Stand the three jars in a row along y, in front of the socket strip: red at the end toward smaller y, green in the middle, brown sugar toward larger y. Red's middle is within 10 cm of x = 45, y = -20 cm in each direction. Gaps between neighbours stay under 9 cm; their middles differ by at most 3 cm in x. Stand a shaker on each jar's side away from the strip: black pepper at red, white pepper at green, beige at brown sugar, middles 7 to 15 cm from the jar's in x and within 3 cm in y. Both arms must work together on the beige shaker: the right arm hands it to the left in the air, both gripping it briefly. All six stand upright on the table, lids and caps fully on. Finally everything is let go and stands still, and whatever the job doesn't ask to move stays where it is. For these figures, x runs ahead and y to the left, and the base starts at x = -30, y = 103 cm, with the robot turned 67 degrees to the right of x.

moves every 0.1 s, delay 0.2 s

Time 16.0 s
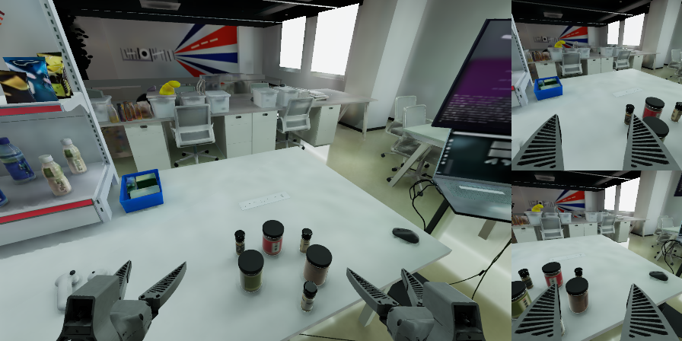C530 R571614331502536593600499498119e548563170 L441610333502533594600500498119e438561168 E500530

B504495502
hold
hold
hold
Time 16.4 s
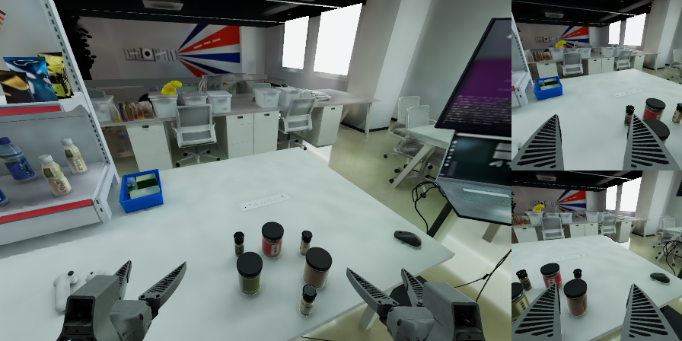C530 R574613330502536593600499499119e551564169 L443610331502533594600500498119e441561167 E500530

hold
R491505511498496500500
R483511522496491500500
R486505518498493500500
R486504520499494500500
R481509524497491500500
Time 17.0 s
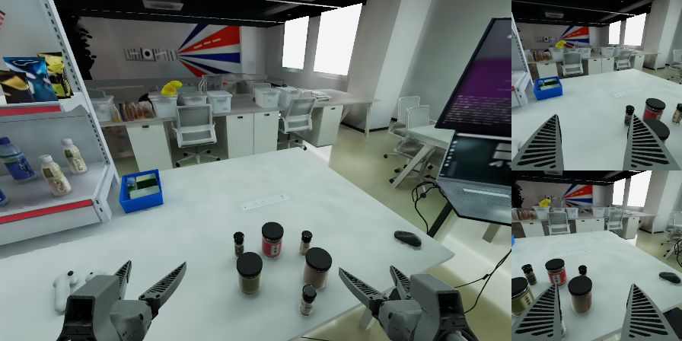C530 R570617334495540592600499505119e555572174 L443610331502533594600500498119e441561167 E500530

R479511528496489499500
R487506520498493499500
R487506520498494499500
R482511523496491500500
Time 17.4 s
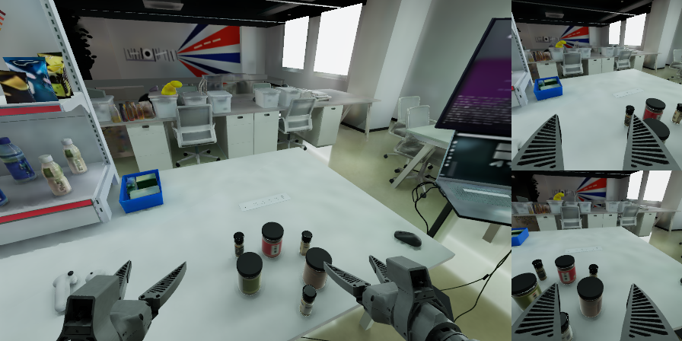C530 R563620342485544589599499517119e563587185 L443610331502533594600500498119e441561167 E500530

R478512528496489500500
R489506520498494499500
R487506520498494499500
R480511523496491499500
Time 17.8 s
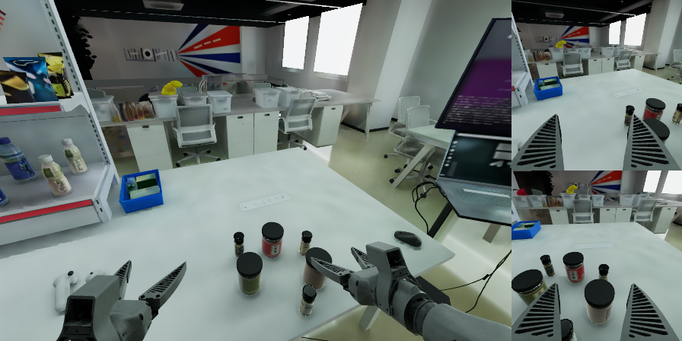C530 R557625351476548584596500528119e571598200 L443610331502533594600500498119e441561167 E500530

R478512528496489498500
R486506520498493499500
R487506520498493499500
R480512523497491499500
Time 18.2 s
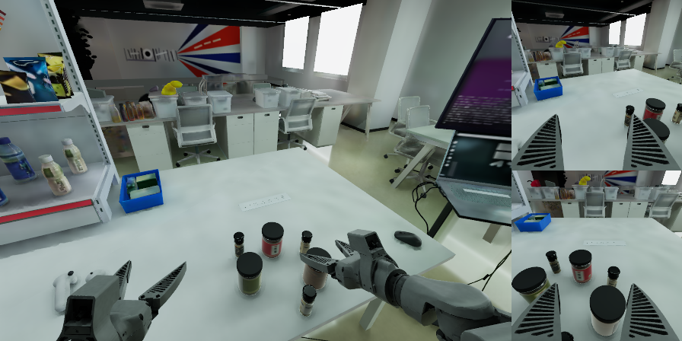C530 R550629360467553578592500539119e578605216 L443610331502533594600500498119e441561167 E500530

R480512528496490498500
R488506518498494498500e517501534
R489505520498494498500e517498533
R482512523497491498500
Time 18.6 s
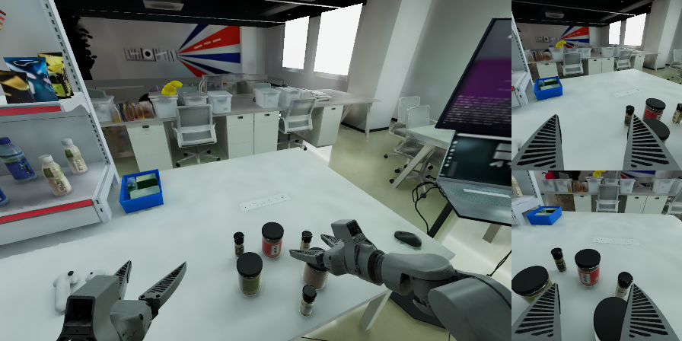C530 R543634367460557572587500548119e583607230 L443610331502533594600500498119e441561167 E500530

R484511527497490497500
R489505521498493498500
R492502518499495498500
R489505514499495499500
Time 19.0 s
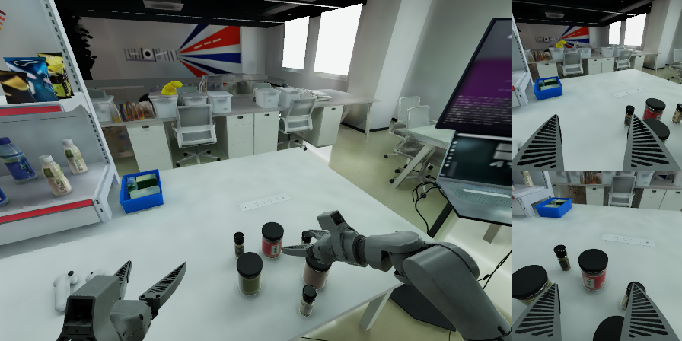C530 R536638376454561564581500559119e589606246 L443610331502533594600500498119e441561167 E500530

R491504514499496499500
R493503512499496499500
R495502510499497499500
R496502508499498499500
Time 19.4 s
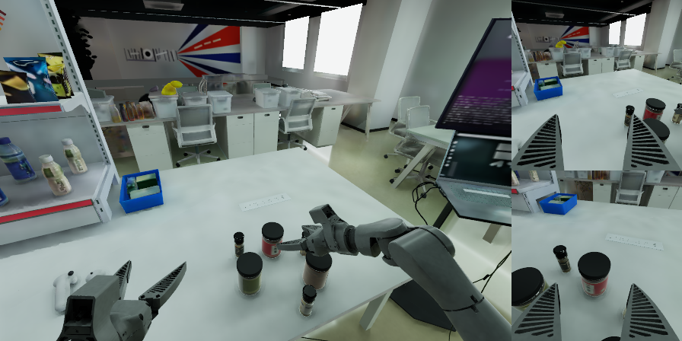C530 R532640381451564559577500564119e591605255 L443610331502533594600500498119e441561167 E500530

R496502506500498499500
R498503505500498499500
R497503505
R497502505499498500500
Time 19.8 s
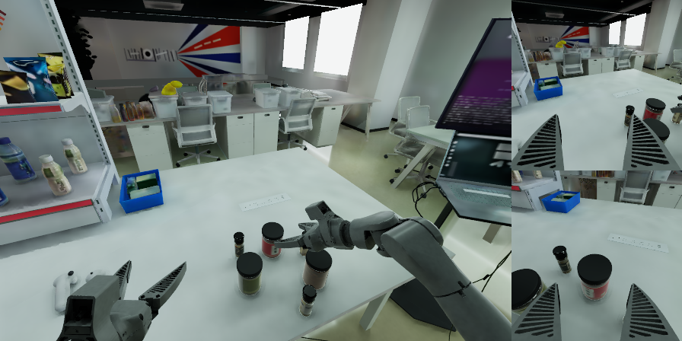C530 R530641384450565557575500566119e591603260 L443610331502533594600500498119e441561167 E500530

R497502505e506495510
R499501504
R501501502
hold
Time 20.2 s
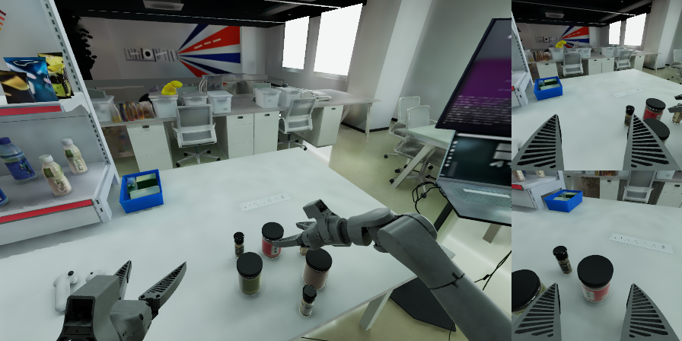C530 R529642386448565556573500568119e592602262 L443610331502533594600500498119e441561167 E500530

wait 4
R494510505
R489520510
R488525515
R488527517
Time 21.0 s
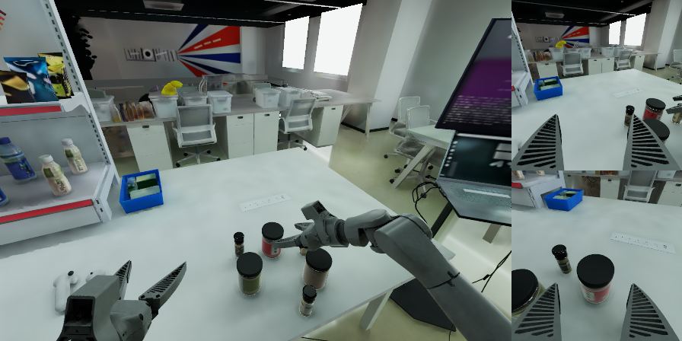C530 R527646387448565555573500568119e591602263 L443610331502533594600500498119e441561167 E500530

R490521514
R491520514
R489523515
R493515510
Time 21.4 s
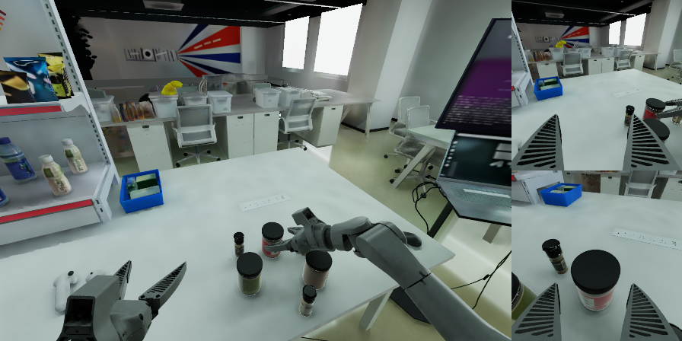C530 R523655391448565555573501568119e587604265 L443610331502533594600500498119e441561167 E500530

R496508507
R496510507
R497507505500500499460
R499502503500500499460
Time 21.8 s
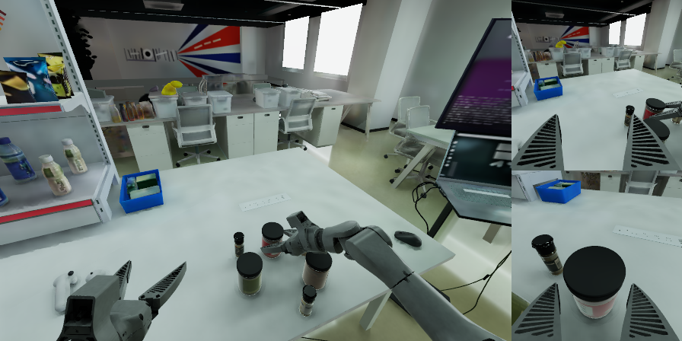C530 R519662395448565555573501568119e583604268 L443610331502533594600500498119e441561167 E500530

R501500502500500499460
R501501500500500500467
R501501500500500500467
R501501500500500500467
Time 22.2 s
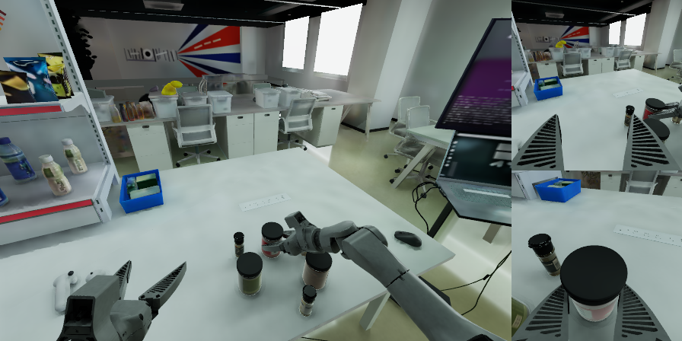C530 R519663397448565555573500568088e582604269 L443610331502533594600500498119e441561167 E500530

R501491500
R501481500
R500472501
R499469502
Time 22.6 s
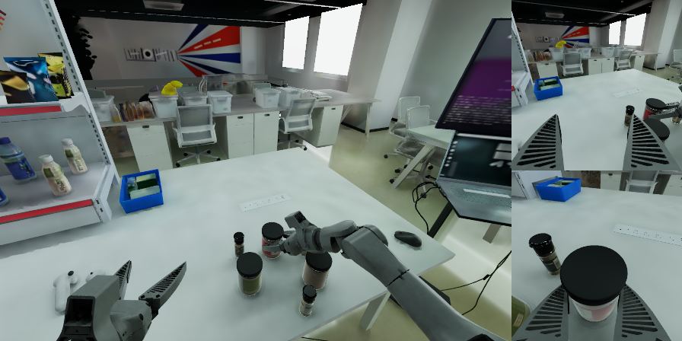C530 R519662396449566555573500568088e582604269 L443610331502533594600500498119e441561167 E500530

R499480502
R498490502
R498495501
R498495502
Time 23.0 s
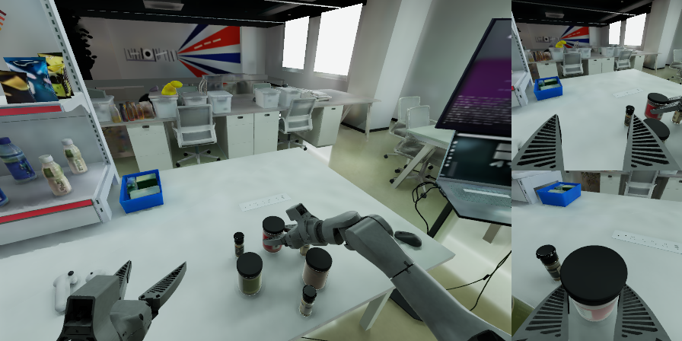C530 R519655396449566555573500568088e583603270 L443610331502533594600500498119e441561167 E500530

R498495502
R498495501
R499496501
R499497501
R500498501
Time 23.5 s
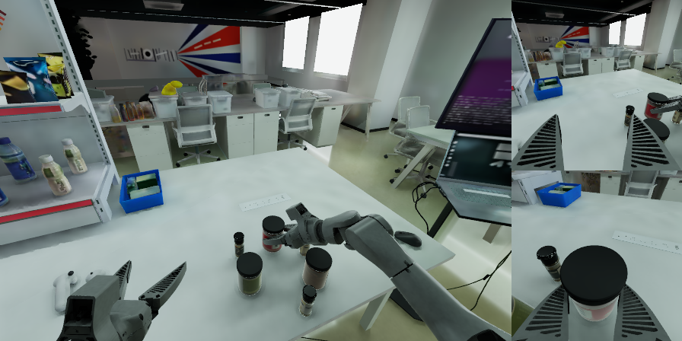C530 R519654396449566555573500568088e583603271 L443610331502533594600500498119e441561167 E500530

hold
hold
hold
hold
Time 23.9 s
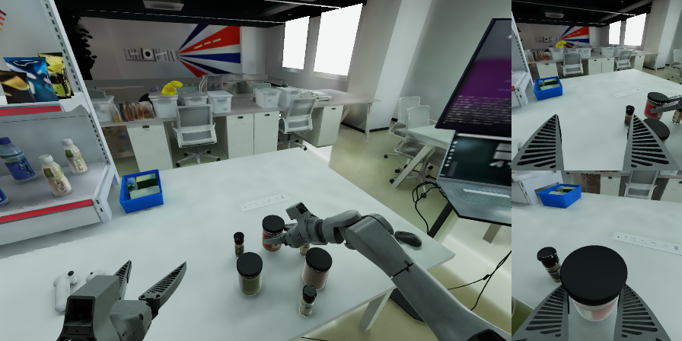C530 R519654396448566555573500568088e583603271 L443610331502533594600500498119e441561167 E500530

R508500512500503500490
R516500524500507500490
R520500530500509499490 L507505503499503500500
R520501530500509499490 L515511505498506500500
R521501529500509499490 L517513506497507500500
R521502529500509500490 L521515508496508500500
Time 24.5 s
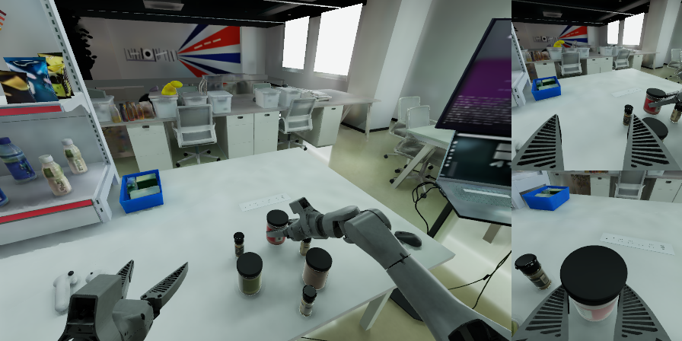C530 R524653405453565560579500562088e580602275 L445611332504534594600500496119e440562168 E500530

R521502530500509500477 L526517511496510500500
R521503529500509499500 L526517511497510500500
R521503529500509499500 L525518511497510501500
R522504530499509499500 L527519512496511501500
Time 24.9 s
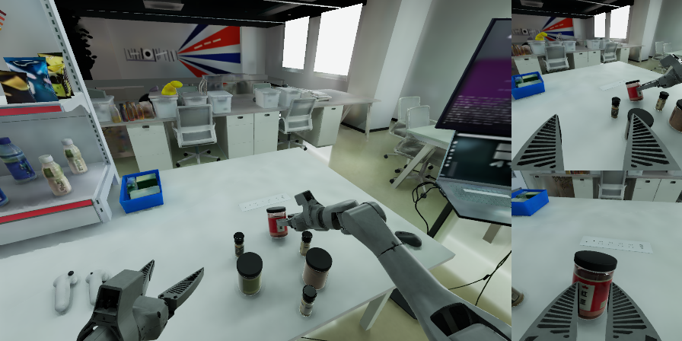C530 R532653418461565565586500551053e576600281 L454617335515539591599500483119e434570173 E500530

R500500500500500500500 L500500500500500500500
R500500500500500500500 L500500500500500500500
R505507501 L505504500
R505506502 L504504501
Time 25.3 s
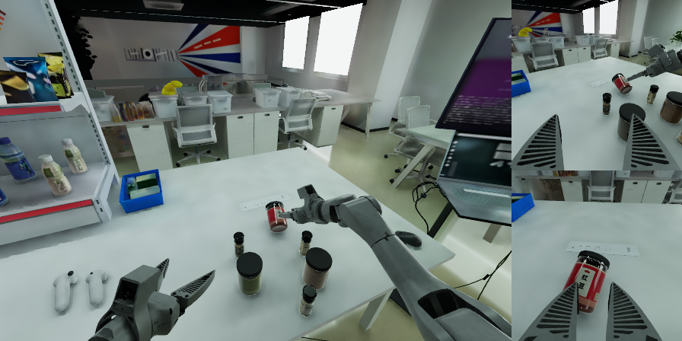C530 R536652425465564568589500546054e573598285 L460622337522542588597501476119e429576178 E500530

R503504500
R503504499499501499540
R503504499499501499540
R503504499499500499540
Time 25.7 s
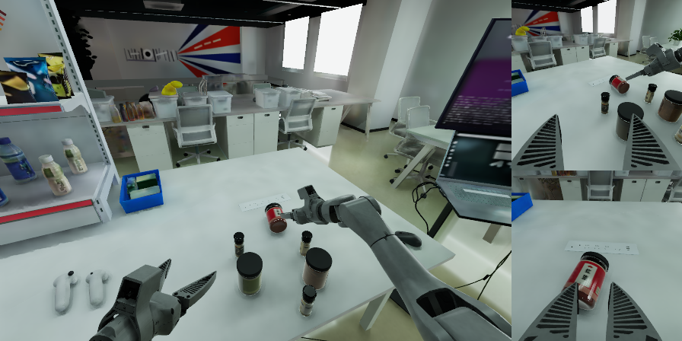C530 R537653425465565568589501545063e572598286 L460622338523542588597501474119e429577179 E500530

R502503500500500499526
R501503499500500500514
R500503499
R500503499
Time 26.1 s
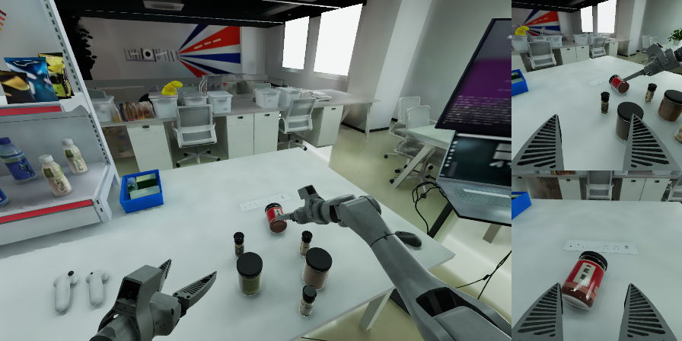C530 R538653426466565568590500544113e572598286 L461622338523542588597501474119e429577179 E500530

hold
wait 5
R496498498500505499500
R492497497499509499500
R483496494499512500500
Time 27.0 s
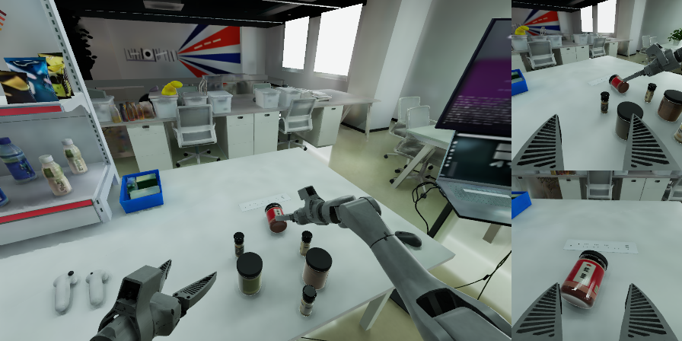C530 R538653425467565569590500543115e571598285 L461623337523542588597500474119e429577179 E500530

R482495494499515500500
R478495493499515500500
R477495494499515500500
R481509504499511501500
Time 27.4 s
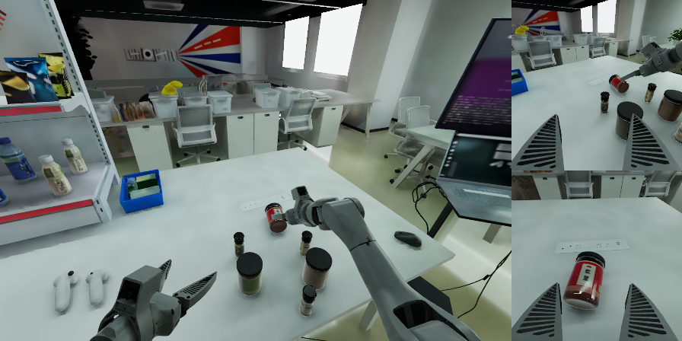C530 R534652424482566573597499525115e558600282 L461623337523542588597500474119e429577179 E500530

R484521513499506501500
R494519515500504500500
R497514515
R500513514
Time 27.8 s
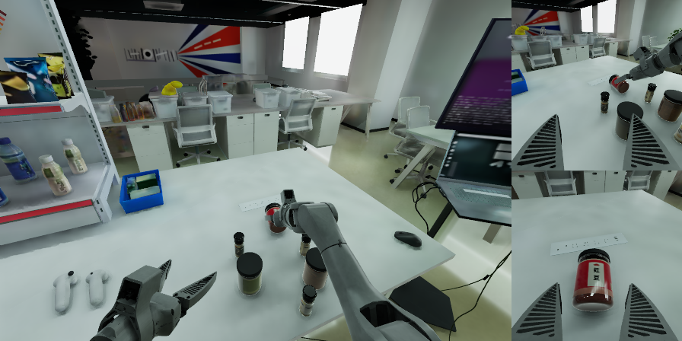C530 R528658425492567573599499512115e545597282 L461623337523542588597500474119e429577179 E500530

R500510513
R499507511
R499505509
R500501506
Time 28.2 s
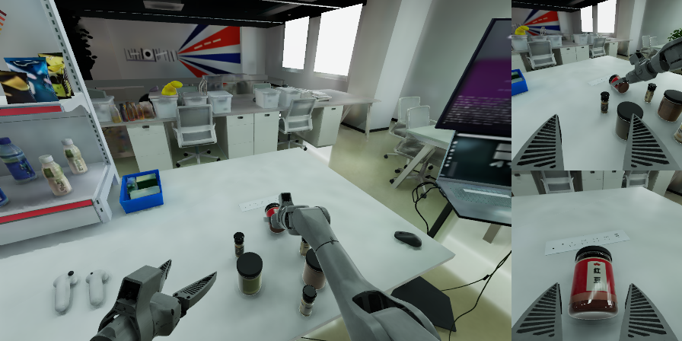C530 R527664430493567574599499510115e544595286 L461623337523542588597500474119e429577179 E500530

R499500506
R499501506
R499501506
R499501506
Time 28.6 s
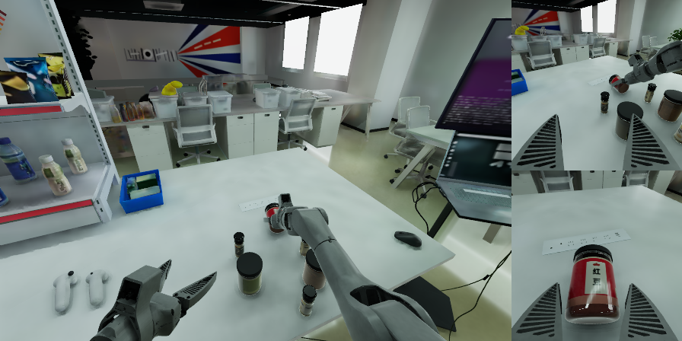C530 R527666431493567574599499510115e544593288 L461623337523542588597500474119e429577179 E500530

R499501505
R499501505
R499500505
R498498504500500500495
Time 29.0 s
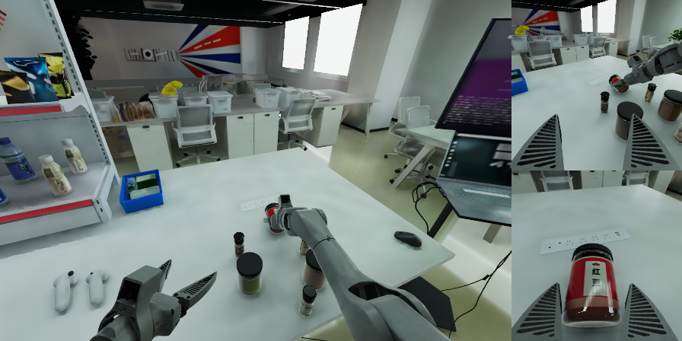C530 R527668433493567574599499510115e544592289 L461623337523542588597500474119e429577179 E500530

R498496503500500500495e504500502
R499496502501500500492e505501501
R503497502501500499492
R501497502501500499492
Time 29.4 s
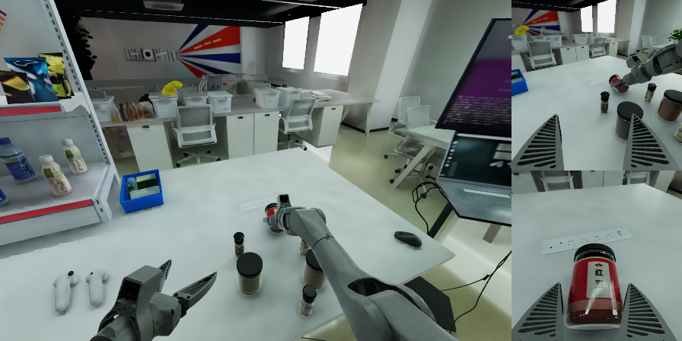C530 R527669433493568573599500510109e544591290 L461623337523542588597500474119e429577179 E500530

R499499501500500500492
R500499500500500500492
R500500500500500500492
R500500500500500500492
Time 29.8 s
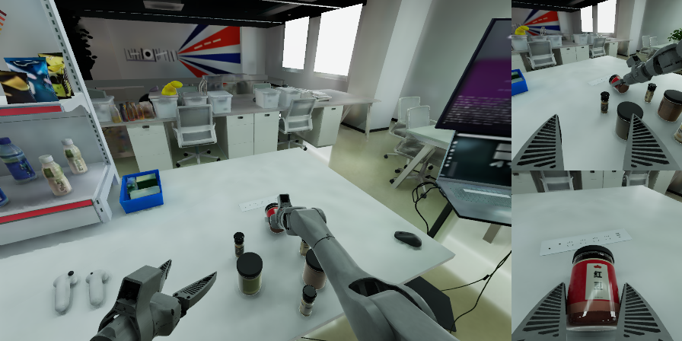C530 R527668434493567574599499510096e544592290 L461623337523542588597500474119e429577179 E500530

R500501500500500500492
R500501500500500500495
R500501500500500500495
R500501500500500500506
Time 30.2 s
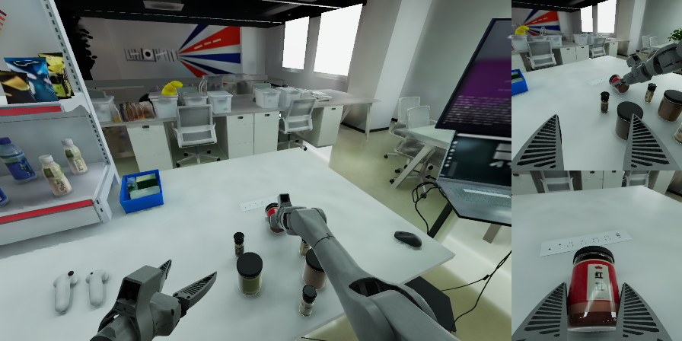C530 R527668434493567574599499510093e544592290 L461623337523542588597500474119e429577179 E500530

hold
hold
hold
R500493499499500500490
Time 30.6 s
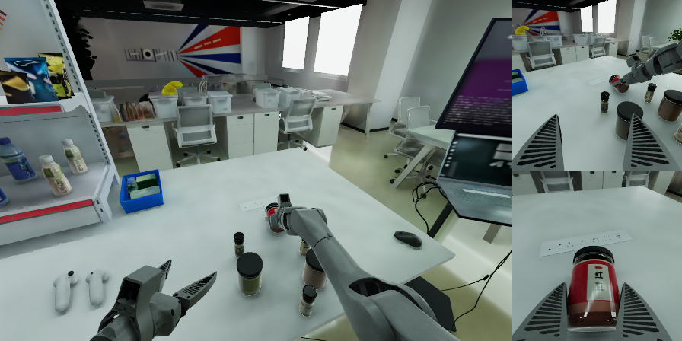C530 R527668434493567574599499510093e544592290 L461623337523542588597500474119e429577179 E500530

R500486499
R499473502
R500465502
R500477502
R499492501
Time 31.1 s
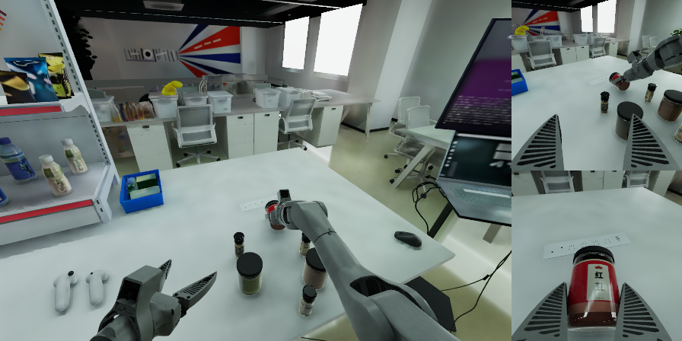C530 R527663433493568573599499510093e545592290 L461623337523542588597500474119e429577179 E500530

hold
R500498501
R500498501
R500498501
R500498501
hold
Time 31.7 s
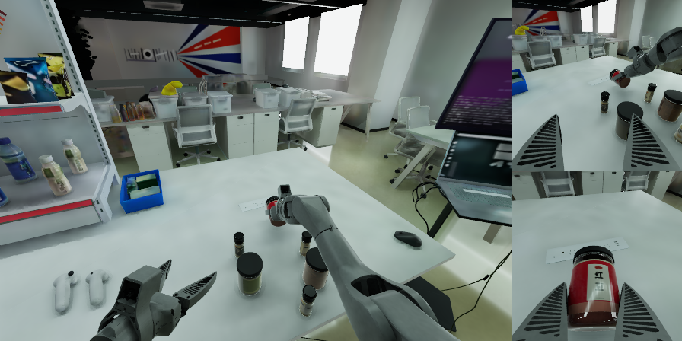C530 R527658434493568573599499510093e544592290 L461623337523542588597500474119e429577179 E500530

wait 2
R499483500
R499467500501499501490
R503454499501498500490
R509450496501498500490
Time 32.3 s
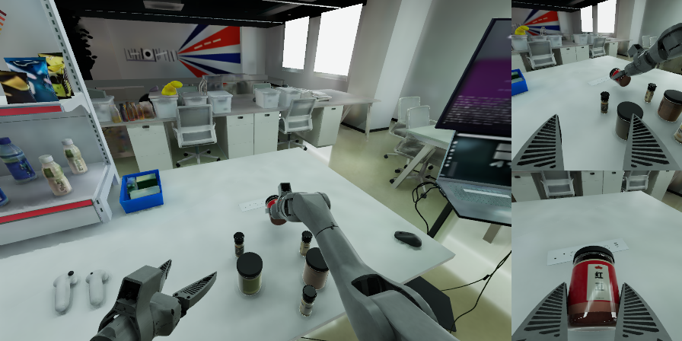C530 R527653433493568573599500510092e545592290 L461623337523542588597500474119e429577179 E500530

R518463490501495500490
R525479483501492500490
R531492480500493498490
R532497479500492498490
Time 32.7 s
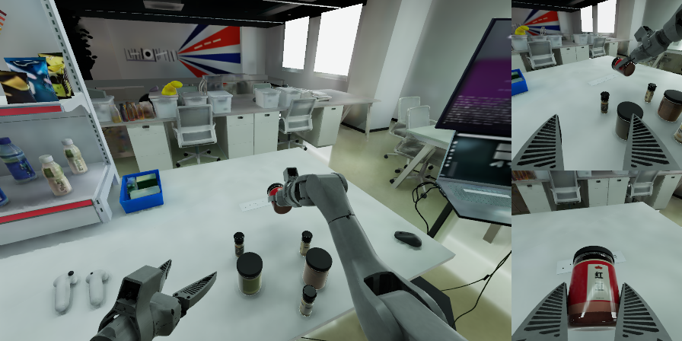C530 R530637430487566574599501517092e550593291 L461623337523542588597500474119e429577179 E500530

R532500478500491499490
R536503478499492499490
R535503478499493499490
R535502478500492498490
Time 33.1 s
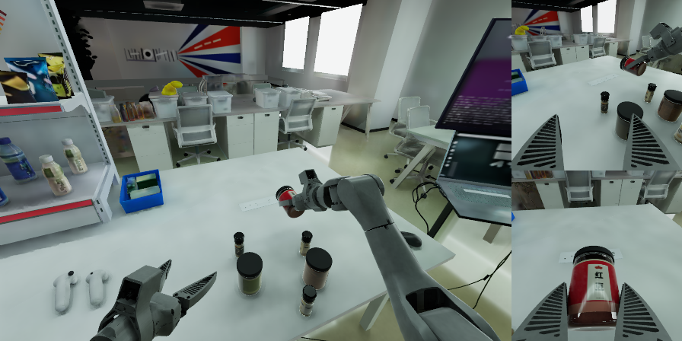C530 R539635423479566572596501528092e565597287 L461623337523542588597500474119e429577179 E500530

R533502479500492498490e555496481
R535502479500492499490e555491480
R538502479501492498490
R535502478501492498490
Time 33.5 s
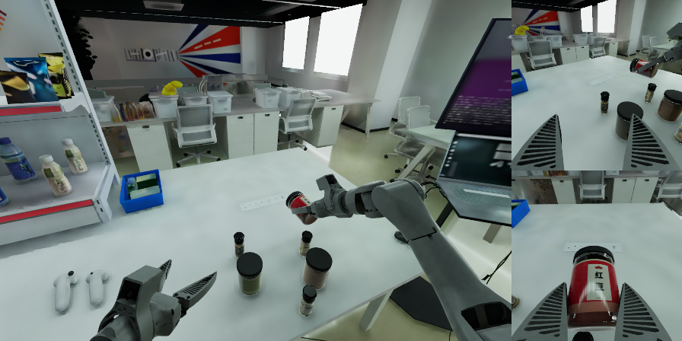C530 R552635412469567567591501541092e586597280 L461623337523542588597500474119e429577179 E500530

R532502478500491499490
R532502478500491499490
R535503479500492498490
R533504477499492499490
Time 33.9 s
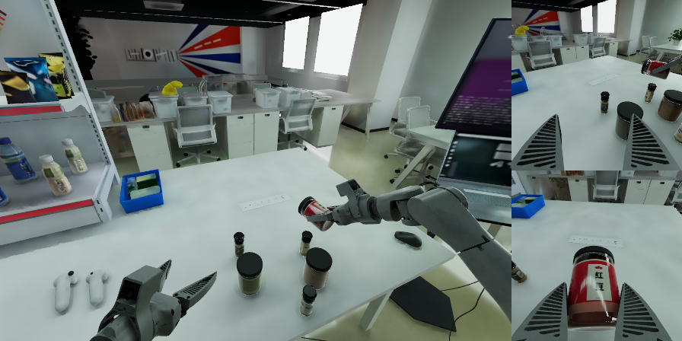C530 R564635403460566564585501553092e603592271 L461623337523542588597500474119e429577179 E500530

R533503477499492499490
R533503478500492499490
R533504477500492499490
R534505476499492499490
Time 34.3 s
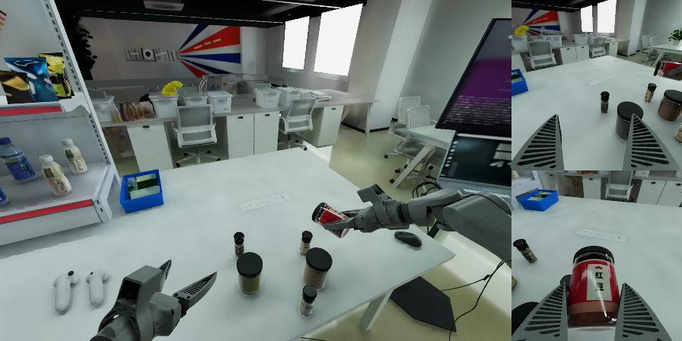C530 R575634394453566558578500563092e615586264 L461623337523542588597500474119e429577179 E500530

R534505477499492499490
R531513481500493499490
R528523483500493499490
R524525483500494499490
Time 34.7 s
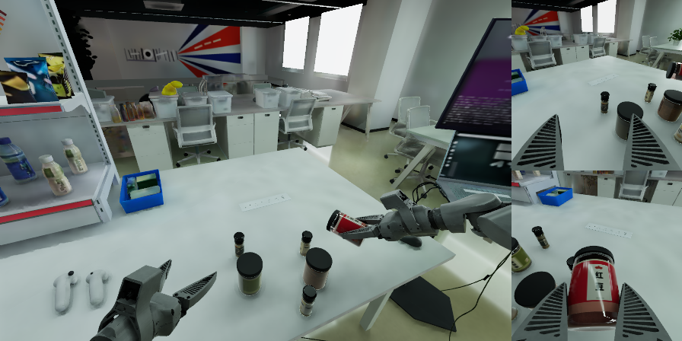C530 R587635385446566552569501572092e620581258 L461623337523542588597500474119e429577179 E500530

R516528491500497499490
R507535496
R502536499
R502531501
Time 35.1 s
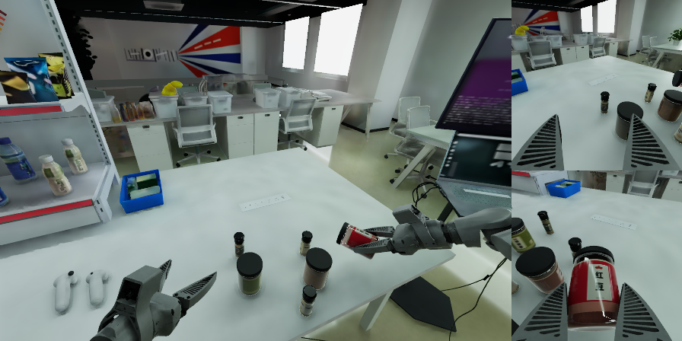C530 R594644380443567548565500576092e620581257 L461623337523542588597500474119e429577179 E500530

R502526502
R502521502
R501517502
R501515502
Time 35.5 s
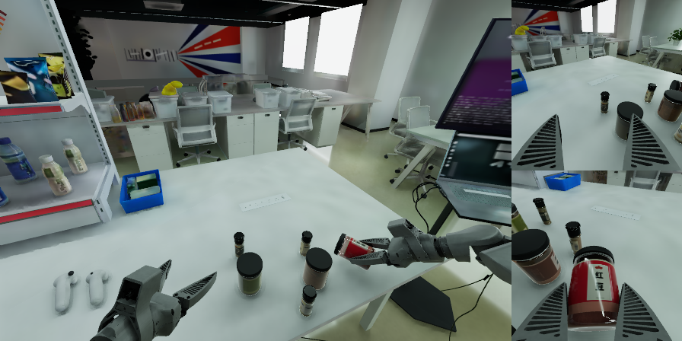C530 R594658380443567548564500577092e616586259 L461623337523542588597500474119e429577179 E500530

R502508501
R502506501
R502508501
R501509500
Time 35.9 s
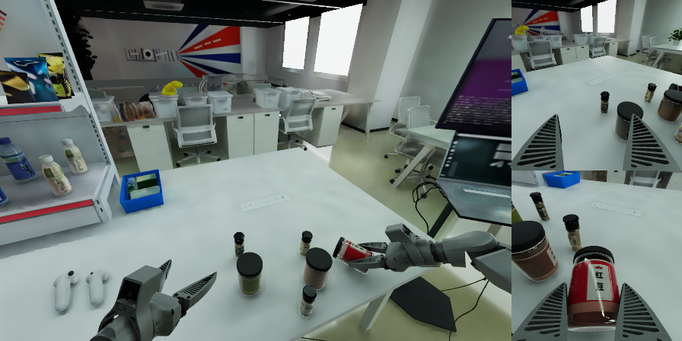C530 R594663380443567548564500576092e614588261 L461623337523542588597500474119e429577179 E500530

R501507500
R501507500e501498503
R502508501e501498503
R504505502
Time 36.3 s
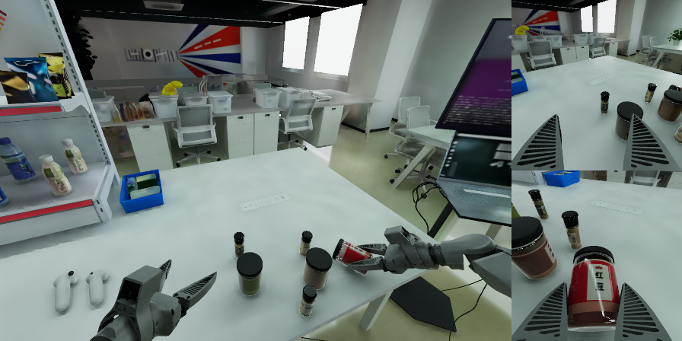C530 R594666380443567548564500577092e613589261 L461623337523542588597500474119e429577179 E500530

R503502502
R501501501500500500524
R500501501500500500524
R500502500500500500516
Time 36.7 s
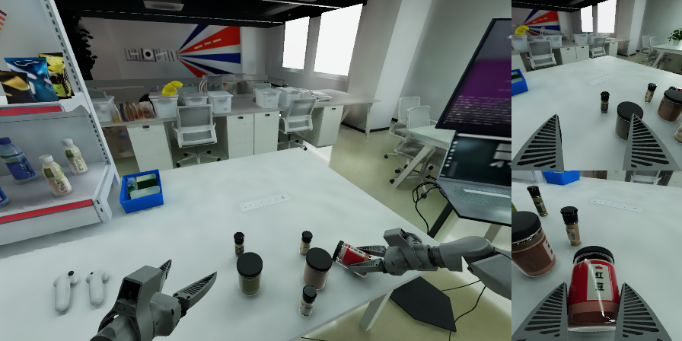C530 R594667380443567548564500577096e613588262 L461623337523542588597500474119e429577179 E500530

R500502499
R501502499
R501502499
hold
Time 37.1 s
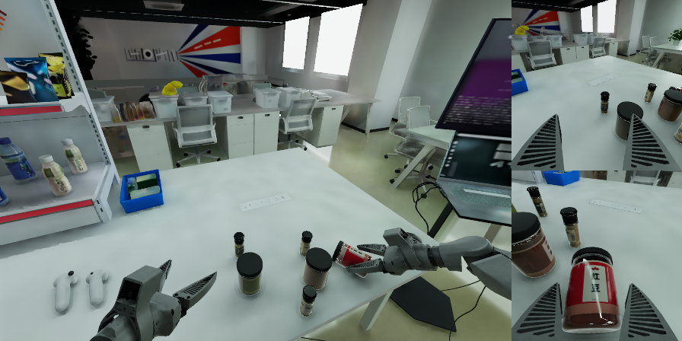C530 R594667380443567548564500577114e613588262 L461623337523542588597500474119e429577179 E500530

hold
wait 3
R500500500496500496500
R500500500493500492500
R500498502491499488500
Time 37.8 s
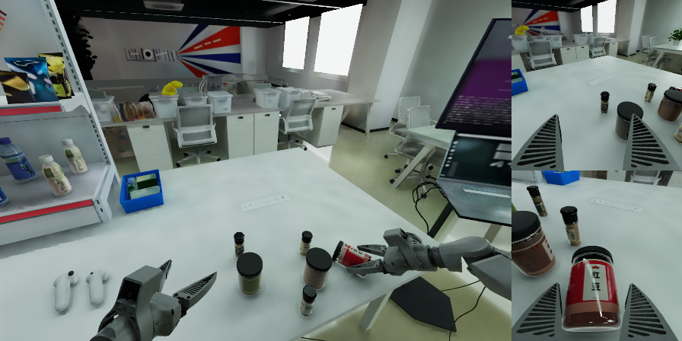C530 R594668380444568547564500576114e613588263 L461623337523542588597500474119e429577179 E500530

R500499501490499486500
R500495504490500486500
R500494505490500486500
R499492506490499486500
